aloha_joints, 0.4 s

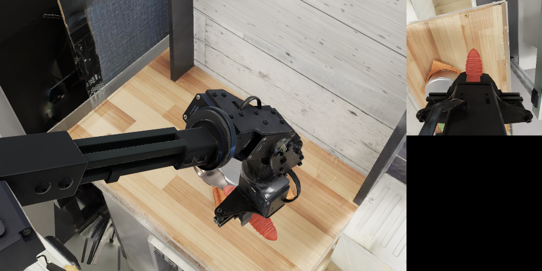R joints -13 0 31 4 58 83, 256 -58 88, 1 1 -100, -98 18 -1, 20. Camera 36 -178 612, 41 36 -84, 65 -76 0
[-0.235, -0.005, 0.543, 0.071, 1.006, 1.450, 0.37]

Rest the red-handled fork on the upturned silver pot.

[-0.100, 0.147, 0.382, 0.065, 1.032, 1.525, 0.00]
